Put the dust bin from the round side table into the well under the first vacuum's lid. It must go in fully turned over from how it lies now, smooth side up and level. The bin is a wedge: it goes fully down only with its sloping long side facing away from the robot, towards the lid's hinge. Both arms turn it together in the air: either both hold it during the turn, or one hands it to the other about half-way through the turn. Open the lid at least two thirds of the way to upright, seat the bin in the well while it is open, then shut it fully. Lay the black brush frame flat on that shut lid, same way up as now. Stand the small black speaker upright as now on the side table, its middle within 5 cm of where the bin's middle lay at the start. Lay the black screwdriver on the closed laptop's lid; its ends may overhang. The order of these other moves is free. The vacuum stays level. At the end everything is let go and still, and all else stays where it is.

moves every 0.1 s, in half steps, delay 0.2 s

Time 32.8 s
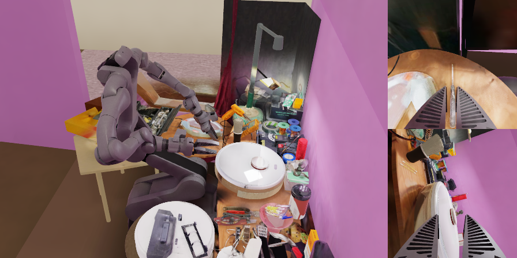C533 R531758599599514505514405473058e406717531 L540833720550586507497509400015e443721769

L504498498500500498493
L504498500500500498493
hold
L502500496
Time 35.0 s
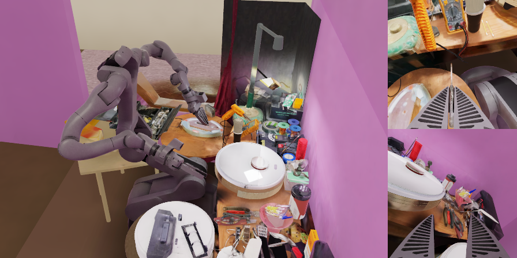C533 R513762547587530461482446418077e360725556 L522786697549587490463510408008e446687778

R457544399525480530500 L529460467503508494493
R458540395525480530500e496466480 L529460461504510496493e551464487
R462536389527480530500e523480466 L556432435503514492493
R465532383527478528500 L580410408503518488493
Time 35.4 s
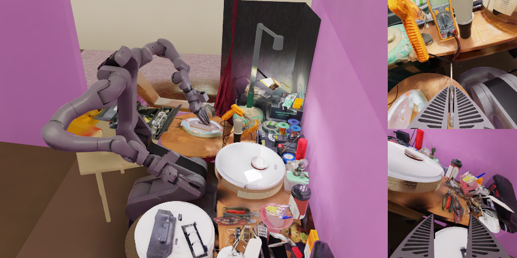C533 R507768528584551481504461408077e353711552 L523783691548587488458510410008e454683776

R473524382524478526500 L591396377503526488493e630408422
R478520386524478526500 L602386356505532488493e634404402
R485516399522478524500e610488432 L607382346505536486493e622406387
R492508408520480520500e621492441 L591394355505536488493
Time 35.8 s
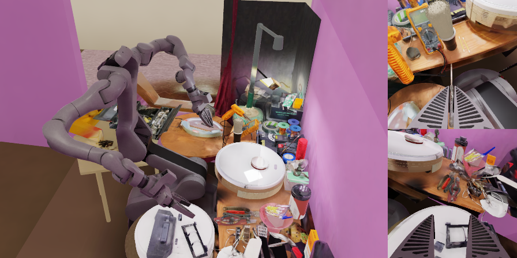C533 R499775506572569506525482405077e362707542 L530776676546587482448510415008e469675768

R497506422515484515500 L581432378504532496493
R500504430511486513500 L590446387504532498493
R506496459505492506500 L609468418506530495493
R518482478 L619484441506528497493
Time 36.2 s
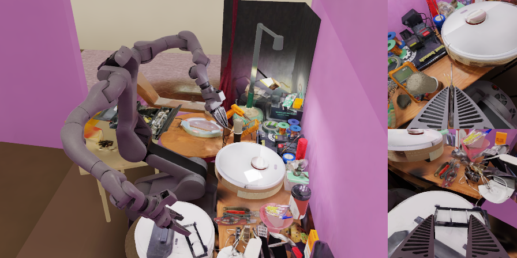C533 R494780490559577525538502407077e382704531 L548758648546585473430515430008e487662748

R508492499 L618506475504522500493
R504496500 L614518494502518502493
R504496500 L615532506502516502493
L619536507502514502493
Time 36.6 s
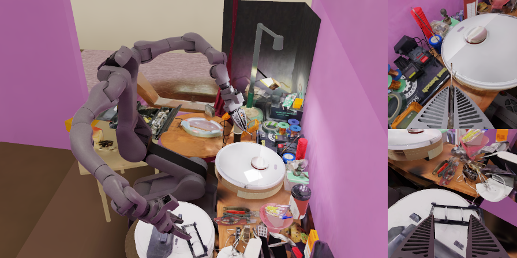C533 R495779486557578527540503408077e390703529 L570755638543584467420519443008e494659734

L605556503500510500493
L587580502500506498493e519562426
L548588502e514568451
L516588501
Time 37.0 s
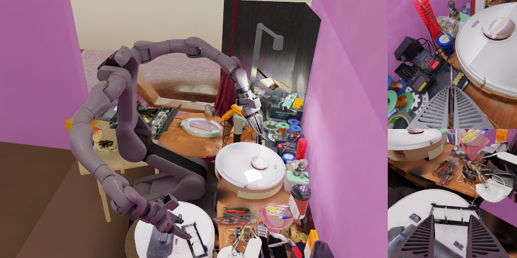C533 R495779486557577527540503408077e390703529 L595766640539585464414520452008e498663718

L508560501
L506540503
L504524502
L504516502
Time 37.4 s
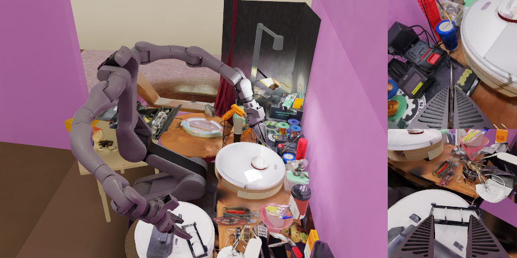C533 R495778486557577527540502408077e390703529 L600780641539585464414519453008e500673711

L504508502500500500515
L502502500500500500515
L500500500500500500513
hold
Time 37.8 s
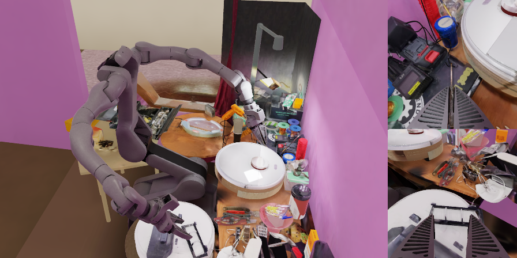C533 R495778486557577527540502408077e390703529 L600782641539585463414519453014e500675710

hold
hold
R521524506 L500476502
R543546514 L498452502
R545554512 L488430501
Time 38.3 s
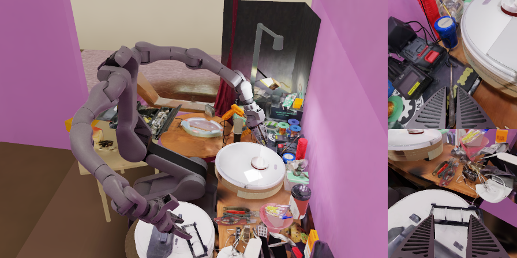C533 R496779487557577527540503408077e391703529 L600782640539585463414519453021e500674710

R541550508 L478420498
R528536501 L474424498
R522518498e516530505 L472432501
R514510497e509536507 L482460502
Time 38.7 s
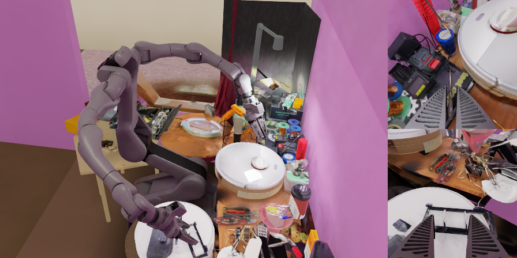C533 R502791490557578528540504408077e396705529 L597770639538585463413519454021e499667715

R512506503 L496484504
R504506502500500500460 L500498504e501506506
R496510500500500502460 L498498504e501508506
R494508499500500502477e500516504 L497506506
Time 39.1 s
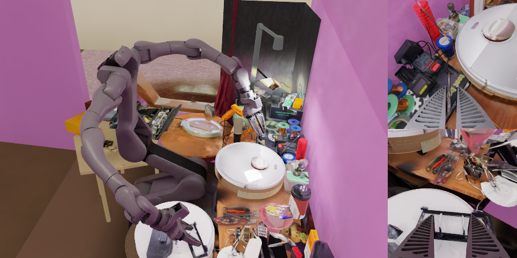C533 R505793490558577527540502408068e398709529 L594763639539584463414519454021e498663718

R494506499500500502481e498514504 L497504506
R494506499500502502481
R494508501500500502481
R494508501
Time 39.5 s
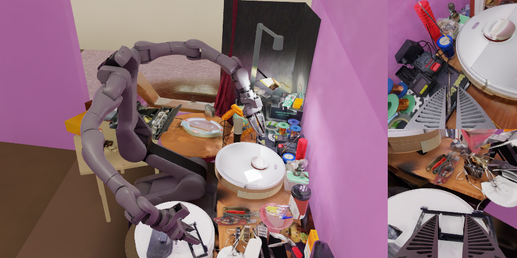C533 R505793490558577527540502409057e399710530 L594763639539585464414519453021e499664719

R494506501
R494506501
R494506501
R494506501
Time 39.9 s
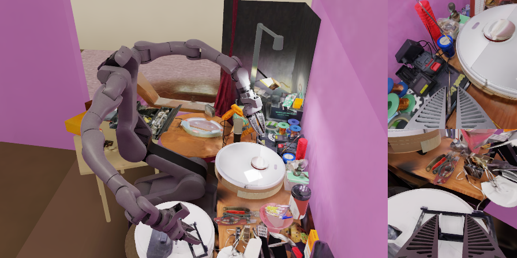C533 R505793489558577527540502409057e399710530 L594763639539585463414519453021e498665721

R494506501
R494506501
R494506501
R494506501
R494472505 L468496501494498497500
R497438510 L434492502488496495500
R501422536501506506490 L393494514482494496500
R505418558501510508490 L373494519477490494500
R513424581501514508490 L354498531473490492500e413578654
R524424588501518508490 L347500536471490491500e391574646
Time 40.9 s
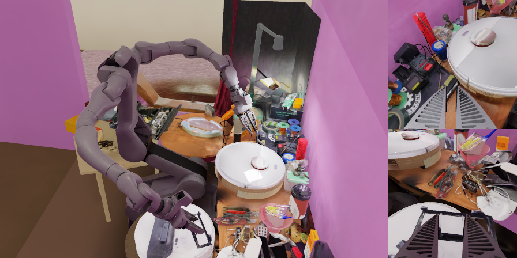C533 R509779492560576526539501408057e395706529 L583759638543580457415518450021e495668735

R540430607501520506490 L344520556473488492540
R550440614500520504490 L351520568471488495540
R554452612500516500490 L390514568478490496540
R557460603498514498490 L423514563484492497540
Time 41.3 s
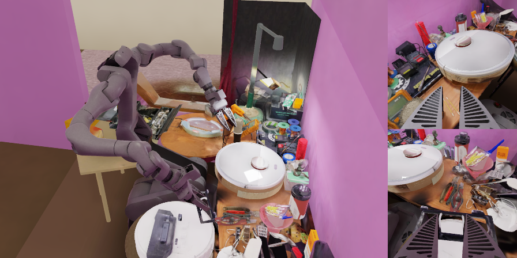C533 R516763513559579518525504403057e392704529 L550757645552565445421513441048e472680765

R552474592496512500490 L452512546490494499540
R554474582496512498490 L467510535492496499533
R556476583496512496490 L464518527492498501519e411538514
R558478589496512496490 L443542533491498507508e399542515
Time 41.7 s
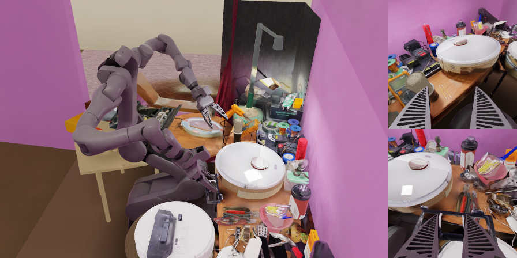C533 R525759534559580512514504401057e400704528 L538756655558557441424512436105e452678777

R555478579498512496490 L428548551489496507500e360576525
R548482568498510498490 L418546566488496505500e322610530
R537490553498508498490 L396558620482488506500e236630530
R542472540495506494490 L382568679480480506500e162614520
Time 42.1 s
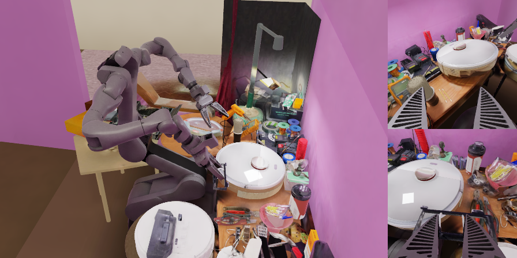C533 R534759551559581506505504400057e409699527 L536754654558553438422512438118e444684778

R550452538497504490490 L376586752481464508500e107578501
R558440541499504488490 L372608823483450512500e072528476
R563440553499508486490e567530506 L375628877489434517500e072480450
R568440562499510486490e584558521 L374646911496424524500e096438424
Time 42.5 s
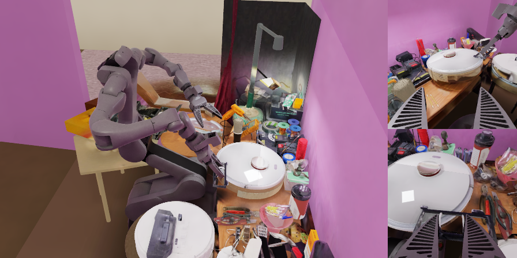C533 R535764560555583503501503400057e417699526 L526752652556542429420505440118e425700779

R567442570501506488490e582540519 L381654918501414534500e152414407
R562440569503502488490 L393648893504410540500e232412402
R552446545501504488490 L422624820504414540500e338444416
R549444532499506488490 L465578714501428532500
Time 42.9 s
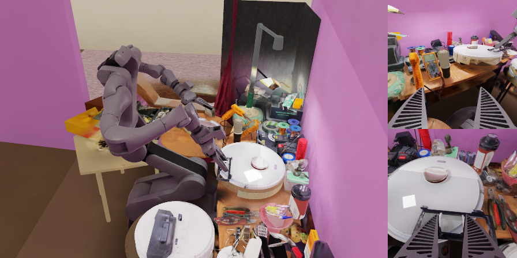C533 R541763571555583499495502400057e428704528 L516765699573543448444495417118e380703773

R550438526499506488490 L500550661501438528500
R555436527499504486490 L512542652500440526500
R560440537499504486490 L519542649502442526500
R562444547499504486490 L526542652502444524500
